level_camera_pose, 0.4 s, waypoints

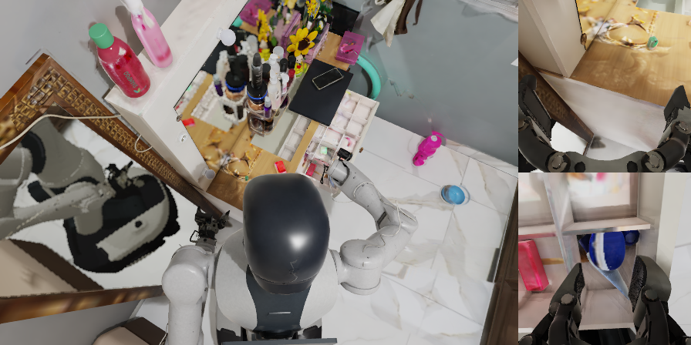R 378 1357 413, 16 95 25, 86 0 -52, 51. L -211 1225 217, 12 25 96, 99 0 -12, 121. Camera 1449, -1 95 30, 100 1 0
R594839353516595525586500448051 L447806304512525596599500488121

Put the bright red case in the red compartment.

R595817354522591536586500449050
